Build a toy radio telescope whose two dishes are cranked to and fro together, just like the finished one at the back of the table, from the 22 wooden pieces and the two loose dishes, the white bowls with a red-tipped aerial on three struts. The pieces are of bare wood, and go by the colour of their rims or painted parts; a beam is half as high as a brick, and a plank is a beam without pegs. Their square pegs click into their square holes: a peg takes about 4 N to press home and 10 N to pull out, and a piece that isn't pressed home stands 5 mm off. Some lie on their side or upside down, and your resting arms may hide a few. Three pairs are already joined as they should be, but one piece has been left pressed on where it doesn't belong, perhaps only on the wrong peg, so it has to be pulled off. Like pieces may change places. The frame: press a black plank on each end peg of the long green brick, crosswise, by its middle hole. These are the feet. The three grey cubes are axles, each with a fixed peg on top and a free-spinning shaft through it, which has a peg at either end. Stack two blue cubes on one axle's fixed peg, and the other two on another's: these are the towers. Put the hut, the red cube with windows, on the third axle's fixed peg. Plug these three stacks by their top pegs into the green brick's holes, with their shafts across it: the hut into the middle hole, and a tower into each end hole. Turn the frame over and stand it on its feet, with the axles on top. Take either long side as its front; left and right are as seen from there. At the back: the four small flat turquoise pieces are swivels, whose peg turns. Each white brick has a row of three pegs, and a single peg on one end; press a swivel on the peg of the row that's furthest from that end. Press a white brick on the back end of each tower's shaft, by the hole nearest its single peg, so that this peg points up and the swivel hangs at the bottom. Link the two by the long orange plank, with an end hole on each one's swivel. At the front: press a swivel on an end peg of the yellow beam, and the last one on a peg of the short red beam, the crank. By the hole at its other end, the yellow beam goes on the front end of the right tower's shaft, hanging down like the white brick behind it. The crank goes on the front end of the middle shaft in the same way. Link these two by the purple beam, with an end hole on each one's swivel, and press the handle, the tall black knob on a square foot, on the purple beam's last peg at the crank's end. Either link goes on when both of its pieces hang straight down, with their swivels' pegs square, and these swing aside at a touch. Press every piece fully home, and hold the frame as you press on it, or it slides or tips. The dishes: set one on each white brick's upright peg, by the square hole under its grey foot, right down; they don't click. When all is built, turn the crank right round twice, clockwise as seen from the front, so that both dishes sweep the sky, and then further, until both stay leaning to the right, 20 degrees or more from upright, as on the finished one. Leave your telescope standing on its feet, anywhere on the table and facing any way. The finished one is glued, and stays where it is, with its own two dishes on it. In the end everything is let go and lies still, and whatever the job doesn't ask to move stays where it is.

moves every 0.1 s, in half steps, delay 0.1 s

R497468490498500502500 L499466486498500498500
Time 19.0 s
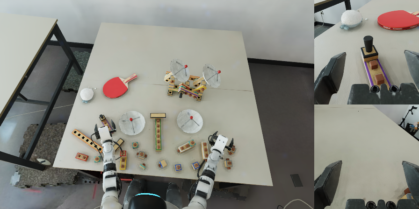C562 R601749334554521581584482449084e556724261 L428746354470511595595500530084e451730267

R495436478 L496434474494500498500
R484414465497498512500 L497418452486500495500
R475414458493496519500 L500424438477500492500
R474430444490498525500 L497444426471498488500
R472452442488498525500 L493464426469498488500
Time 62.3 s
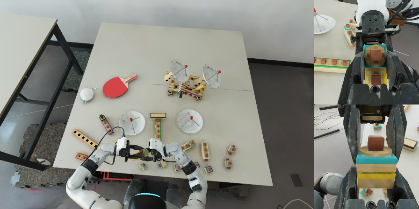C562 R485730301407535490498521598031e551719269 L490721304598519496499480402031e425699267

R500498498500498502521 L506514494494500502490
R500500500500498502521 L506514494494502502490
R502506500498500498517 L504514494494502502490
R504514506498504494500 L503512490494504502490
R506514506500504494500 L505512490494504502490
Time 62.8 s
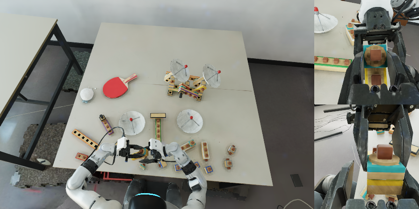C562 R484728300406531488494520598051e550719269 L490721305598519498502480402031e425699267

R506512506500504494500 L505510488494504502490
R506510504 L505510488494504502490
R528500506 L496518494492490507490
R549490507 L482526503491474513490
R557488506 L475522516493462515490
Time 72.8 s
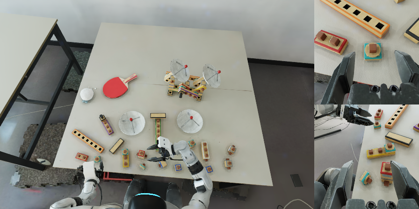C562 R494726301406533489496520598051e556717268 L423753300489552585599500513057e417692244

L496506494
L496504496
L498502496
hold
hold
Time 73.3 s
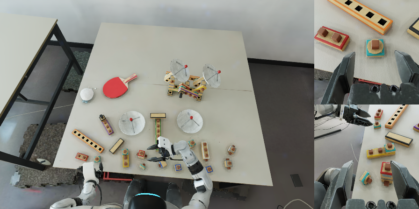C562 R494726301406533489496520598051e556717268 L422754299488553584599500514057e417692244

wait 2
L499512514504500500500
L498522526504502498500
L496520528
L494514526
L498514524504500500500
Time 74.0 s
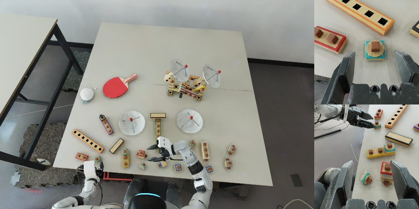C562 R494726301406533489496520598051e556717268 L422757302489552584599500513057e417696244

L498512524
L495508520
L497504516
L499504516504502498500
L501504518
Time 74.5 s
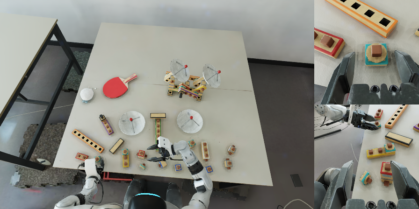C562 R494726301406533489496520598051e556717268 L422760305489552585599499513057e417700245

L499504520
L499502516
L499500512502500500460
L499496510504500500460
L501496510504500500460
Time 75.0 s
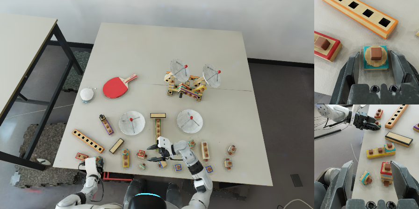C562 R494726301406533489496520598051e556717268 L421762306490552585599499512038e417702246

L503494508504500498469
L503494508504500498470
L502496506502500500470
L498496504
hold
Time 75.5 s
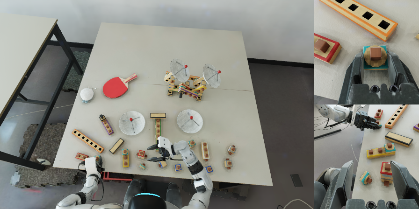C562 R494726301406533489496520598051e556717268 L422762307490551586599498512031e417702246

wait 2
L500480500
L502458500
L531458486
L558468470496500498490
L560480468
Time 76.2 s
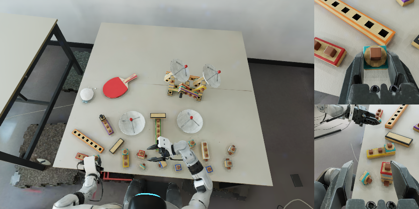C562 R494726301406533489496520598051e556717268 L423756306488551585599499514031e417697246

L558494468496504500490
L552508468
L550512471496504500490
L542514473494504500490
L531510480
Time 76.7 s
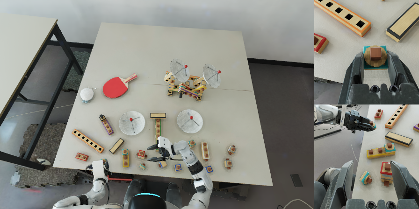C562 R494726301406533489496520598051e556717268 L433755301489552585599500513031e417698245

L523514482
L517518485
L515520487
L513518487
L513518487
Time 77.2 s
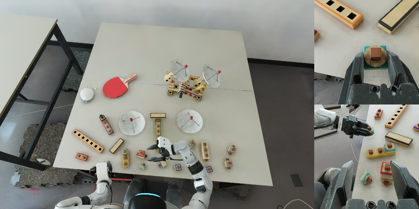C562 R494726301406533489496520598051e556717268 L437757299489553584599500513031e417701245

L513518487
L511516489
L509512491
L507508491
L505506492
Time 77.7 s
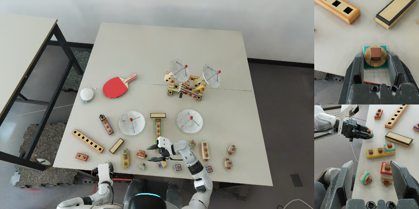C562 R494726301406533489496520598051e556717268 L438759298489553584599501513031e418704244

L505504492
L506504494
L508504493
L506504496
L506502496
L504502498
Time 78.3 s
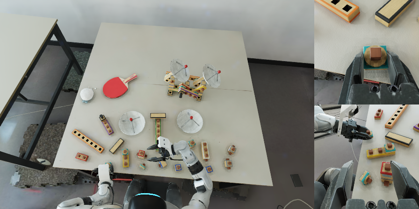C562 R494726301406533489496520598051e556717268 L438760297489553584599501512031e418704244

hold
hold
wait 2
L500504502502498502490
L500506506504498502490
L497508508508498501490
